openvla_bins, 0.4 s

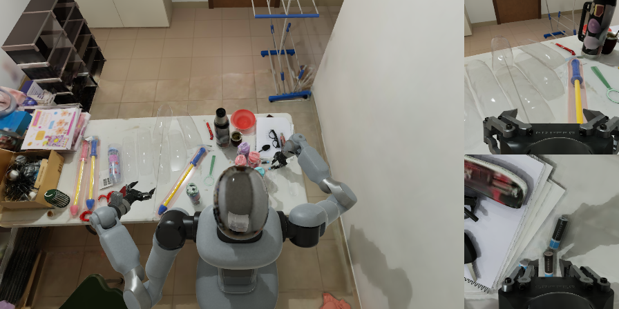R 260 72 1544, -25 46 85, 42 84 -34, 32. L -444 156 1303, 30 -39 87, 93 31 -18, 102. Camera 1410, -1 -48 -88

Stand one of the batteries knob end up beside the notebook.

128 129 130 128 128 128 0 128 128 128 128 128 128 255
